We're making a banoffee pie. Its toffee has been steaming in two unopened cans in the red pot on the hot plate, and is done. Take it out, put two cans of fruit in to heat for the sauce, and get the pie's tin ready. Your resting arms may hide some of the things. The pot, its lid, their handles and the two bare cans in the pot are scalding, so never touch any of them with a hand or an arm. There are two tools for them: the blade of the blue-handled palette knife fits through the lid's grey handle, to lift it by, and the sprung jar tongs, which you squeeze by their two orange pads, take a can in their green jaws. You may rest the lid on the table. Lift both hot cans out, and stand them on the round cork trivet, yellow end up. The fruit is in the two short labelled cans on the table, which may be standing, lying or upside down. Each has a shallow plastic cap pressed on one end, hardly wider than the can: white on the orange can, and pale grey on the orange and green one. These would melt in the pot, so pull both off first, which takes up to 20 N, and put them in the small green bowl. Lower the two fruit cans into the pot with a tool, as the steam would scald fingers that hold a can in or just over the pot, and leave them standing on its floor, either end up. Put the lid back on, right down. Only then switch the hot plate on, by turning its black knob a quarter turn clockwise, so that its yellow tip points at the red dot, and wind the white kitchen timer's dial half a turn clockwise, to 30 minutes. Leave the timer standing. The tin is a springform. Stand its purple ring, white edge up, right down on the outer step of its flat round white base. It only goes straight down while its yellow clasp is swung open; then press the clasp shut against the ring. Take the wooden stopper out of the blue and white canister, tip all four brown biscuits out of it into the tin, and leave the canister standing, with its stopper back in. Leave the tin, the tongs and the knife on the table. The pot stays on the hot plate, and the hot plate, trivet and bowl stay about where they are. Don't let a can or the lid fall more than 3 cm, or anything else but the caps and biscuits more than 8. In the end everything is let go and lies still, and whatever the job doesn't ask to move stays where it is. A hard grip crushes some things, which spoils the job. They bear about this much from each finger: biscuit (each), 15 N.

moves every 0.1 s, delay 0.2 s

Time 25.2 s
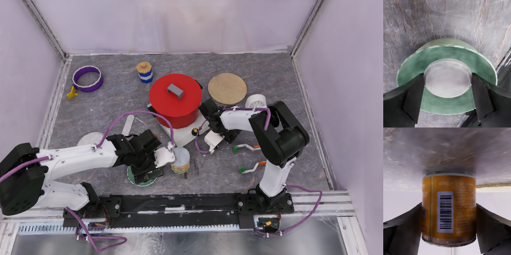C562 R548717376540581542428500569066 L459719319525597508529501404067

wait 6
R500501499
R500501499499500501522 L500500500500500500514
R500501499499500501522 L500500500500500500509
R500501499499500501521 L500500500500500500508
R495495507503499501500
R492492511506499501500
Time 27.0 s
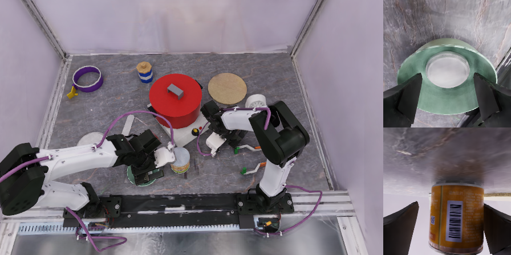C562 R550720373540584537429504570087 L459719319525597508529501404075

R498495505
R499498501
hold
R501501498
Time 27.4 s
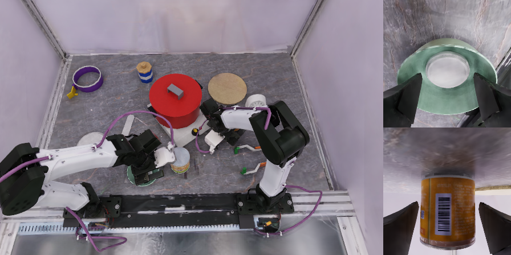C562 R549718375540582540429500570087 L459719319525597508529501404075

R501501499
R501501498
R501501498
R501501498
R501501498
R501501499
R501501499
R501497496 L497490497499500502500
R501492493498500499500 L493480495498499504500
R500484491 L495463496498496504500
R498476489498500499500 L500447500499492502500
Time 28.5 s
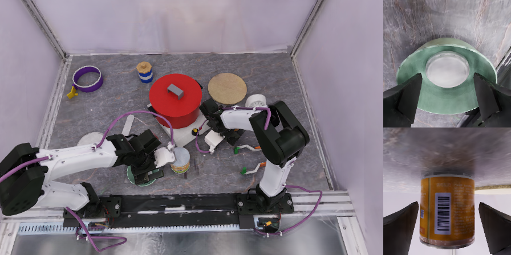C562 R549718375540582540428500570087 L458719318524597507529500404075

R494460489 L508447505500484501500
R490448490501501502500 L509456506499477503500
R495446486503505510500 L508471505497473505512
R503449481504508517500 L508481506496471506512
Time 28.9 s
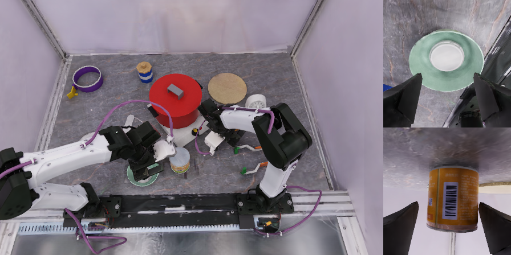C562 R548713372541583539428503569087 L461705319525596509536500407075

R512460475503511522500 L510487507497470506509
R512469473502512525500 L512488508498470505500
R512478471501513526500 L515489509500469504500
R509485469500512527500 L516490511500469504500
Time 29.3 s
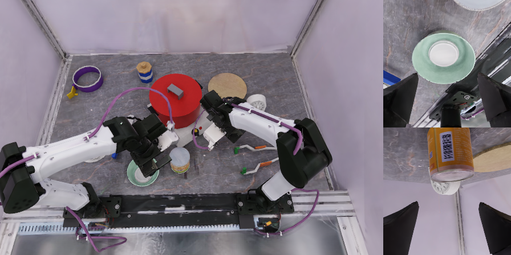C562 R548696369532585543433488573087 L464700321519597512558499418086

R506488468499512527500 L516491512501468503500
R504488468500512528500 L517491512501469503500
R499488469500512528500 L517492512502469502500
R497490469500512529500 L518492513503469502500
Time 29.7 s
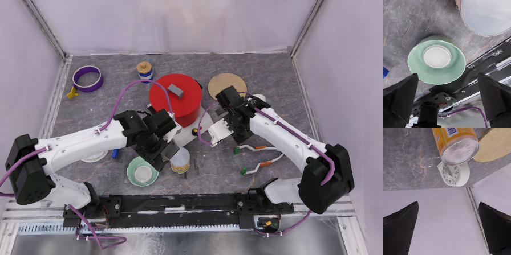C562 R552688362517588544447470579087 L469698324513598515578499437086

R493491469501512529500 L518494514504469502500
R491492470501513529500 L519494515504468502500
R488493471501513529500 L519495515505468502500
R486493472501513529500 L519495516505468501500
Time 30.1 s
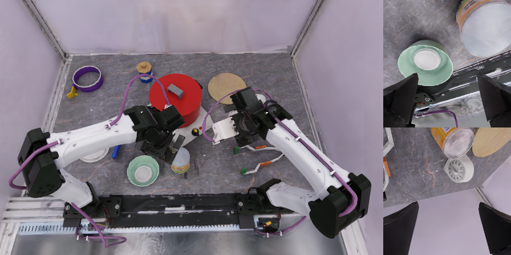C562 R553681354499588548468454583087 L475696327507598519593500463086

R484495474502513530500 L519496516506469501500
R482496474502513530500 L518496517506469501500
R479497475502513530500 L518497518507469501500
R475496477503513530500 L518497518507470500500
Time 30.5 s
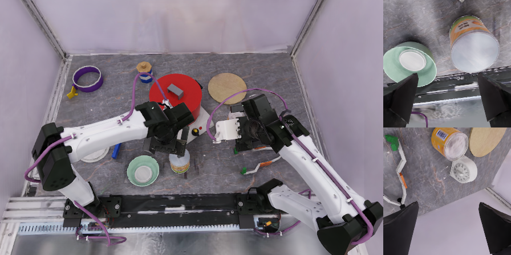C562 R552677347487584553489446583087 L480695330503597523599500487086

R472498479504513530500 L515498516507474501500
R472498482505515531500 L513498515506478501500
R471497485506516531500 L508498511505486502500
R471495489508518532500 L503498508504492502500
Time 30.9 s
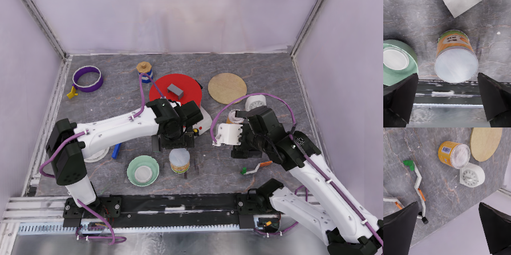C562 R546677337471576558514444581087 L487695334498596527599498514086

R469494491509519533500 L499498506503496503500
R468496492509520533500 L498498505503498503500
R467496494509521535500 L498498505503498503500
R465496494509522536500 L498498506503498503500
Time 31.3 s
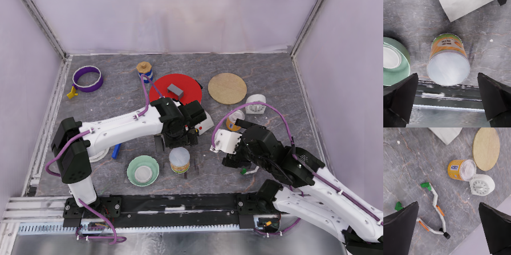C562 R538678330460565565535445576087 L488695335496596528598498520086

R463498495508522537500 L499498505503499503500
R461498495508522539500 L499500503
R459502495507522539500 L498501501
R457505494506521539500
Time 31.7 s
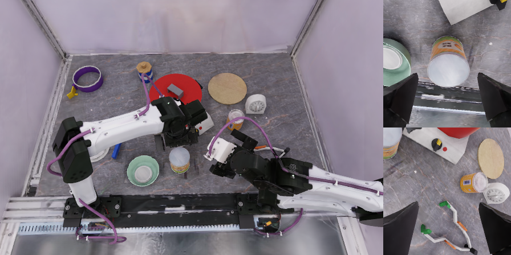C562 R529680326453551572553451570087 L488695336494595530598499521086

R455508494505520538500
R455509494504519538500
R458509495504517537500
R460509495503515535500
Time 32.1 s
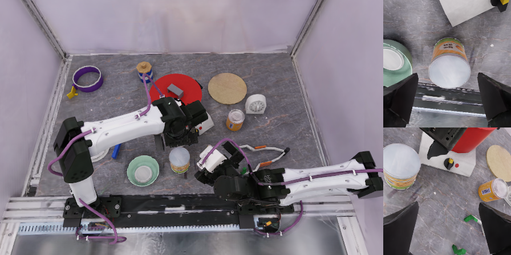C562 R517687321452536580571462559087 L488695337493595531598500521086

R464508496503513533500
R466506497502512532500
R469506497502511530500
R471506497501510528500
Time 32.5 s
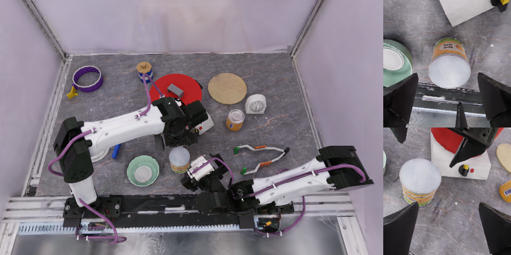C562 R507695319456523587583474549087 L488695337493595531598500521086

R473507497501509526500
R475508498501508524500
R480508499501506519500
R484506499501505515500
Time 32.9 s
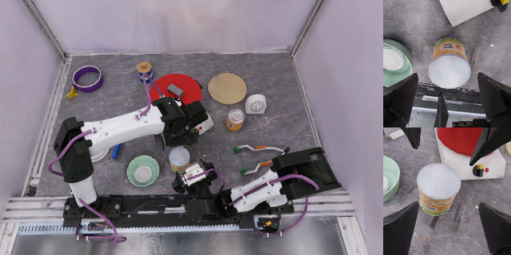C562 R498702317459514590590486542087 L488695337493595531598500521086

R489497499501503512500
R493492499500502510500
R494489499500501508500
R496490500500501506500
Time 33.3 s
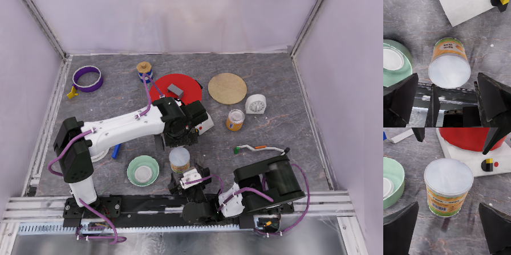C562 R495707317462510592592493539087 L488695337493595531598500521086

R496492500500501505500
R497494499500500504500
R497495499
R498498499
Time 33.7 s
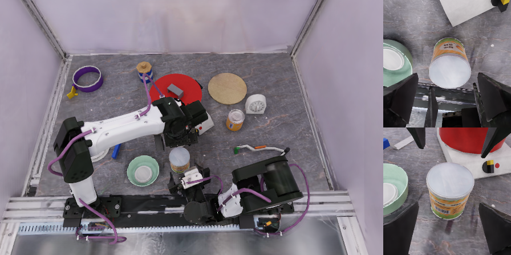C562 R494705317463508592593498538087 L487695336493595531598501521086

hold
hold
hold
hold
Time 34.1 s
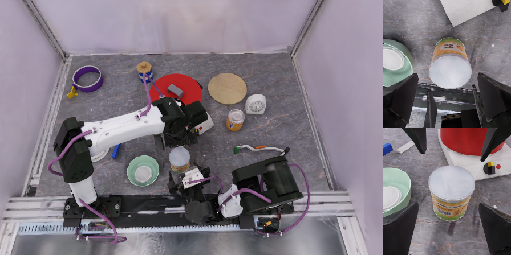C562 R494704317462507592593500538087 L487695336493595530598501521086

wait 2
R498504505499501500500 L503504500
R496508510499503501500 L504509501500500498500
R495514518499506502500 L505517500
R494519523498507502500 L506522499
R494513519498505504500 L506516500
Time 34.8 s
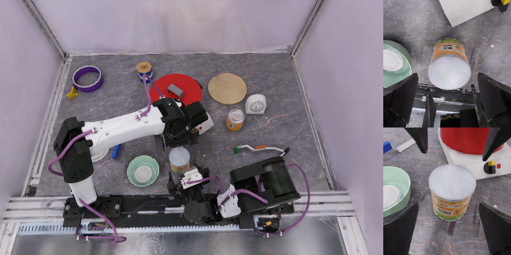C562 R493706318464507593593498536087 L488697336493595530598500521086

R493509516498504505500 L507516499500499499500
R491508513498503505500 L507516497
R492508512498502504500 L506517496
R493508513498502504500 L505515493
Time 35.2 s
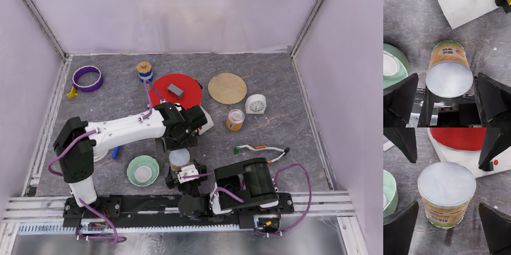C562 R493711323471508595596498529087 L488701336494595531598499521086

R494507511499501504500 L505510492
R494507510499501504500 L504507491499500501500
R494506510499501503500 L504506491
R494504509499501503500 L503505491
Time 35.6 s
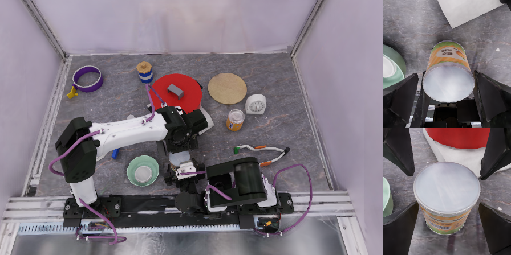C562 R492714326475508596597498526087 L488704335494595530598500521086

R494503509499501503500 L502505491
R495505509 L502505491
R497504507 L501505493
R497502505 L501504495
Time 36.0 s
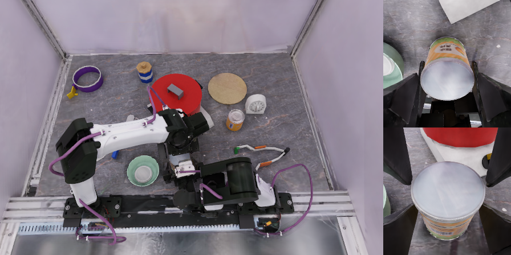C562 R491715328477508597597500523087 L489705333494595530598500521086

R496500504 L500504496
R496499503 L500503497
R497500503 L501503497
R497500503 L501503497
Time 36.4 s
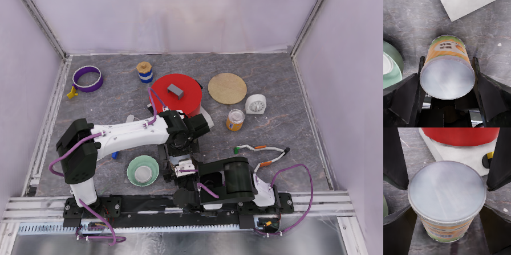C562 R491716329478508597597500522087 L489705332494595530598500521086

R497500503 L500503498
R498500501 L499502499
hold
hold
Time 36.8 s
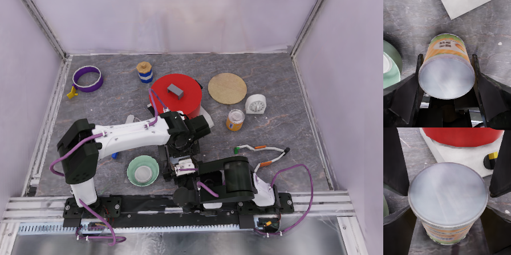C562 R491716330477508597597501523087 L490706332493595530598500521086

hold
hold
R500500500500501500460 L499500500500500500460
R500500500500501500460 L499500500500500500460
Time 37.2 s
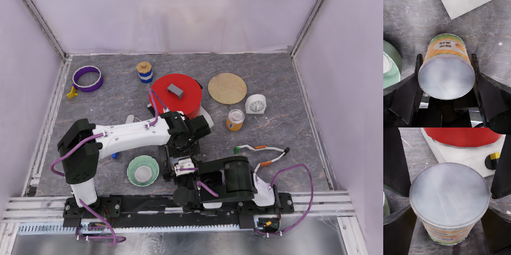C562 R490716330476508597597501524087 L490706332493595530598500522086

R500500500500501500460 L499500500500500500460
R500500500500500500460 L500500501500500500460
R500500500500501500460 L500500501500500500460
R500500500500501500460
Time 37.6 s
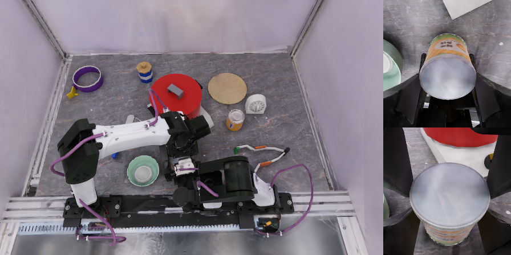C562 R490716330477508597597501523075 L490706331493595529598501522076

hold
hold
hold
hold
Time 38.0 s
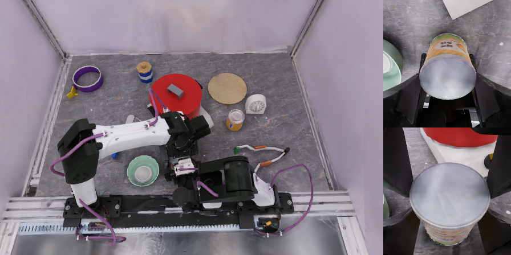C562 R490716330477508597597501523075 L490706331493595530598501522076

hold
R505513498498497491490 L505491503502500497490
R510527496497494482490 L510481506504500493490
R515538494495491475490 L515469510507500489490
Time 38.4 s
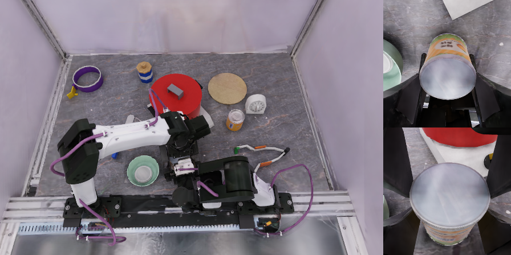C562 R490716330478508597597501522075 L489706331493595530598501522076

R522549493494489468490 L520456513509500485490
R525553493493488466490 L523446516511500482490
R528556492493488464490 L527436518513500479490
R527556492493488464490 L527437518513499479490
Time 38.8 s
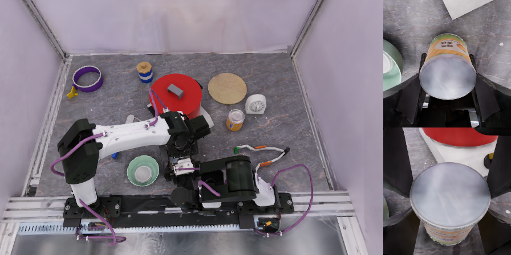C562 R490716330478509597598500522075 L489706331493595530598501522076

R525555492493487465490 L526437518513499479490
R518540495495491475490 L526437518513499479490
R510525497497494484490 L526437518513500479490
R504510498499497494490 L526437518513500479490
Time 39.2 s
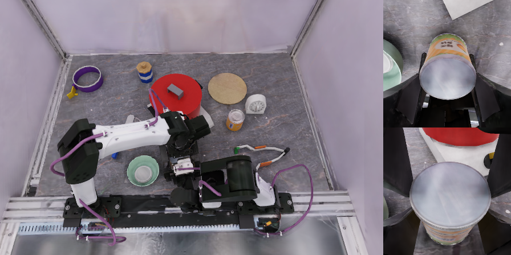C562 R490717330478509597598500522075 L489706331493595529598501522076

R500496500501500502490 L526437518513500479490
R500498500 L526439517513499479490
L522449515512499482490
L502492504504499497490
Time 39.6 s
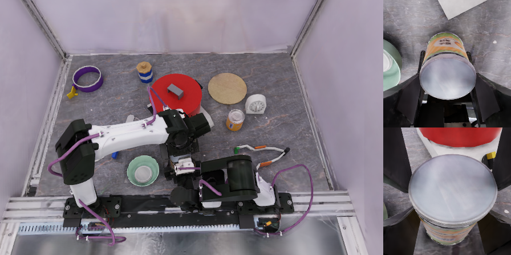C562 R491716330479509597598500521075 L493697334501594534597491521076

L491534496495500511490
L491544493493501513490
L491534493494501511490
L493516494496500505490
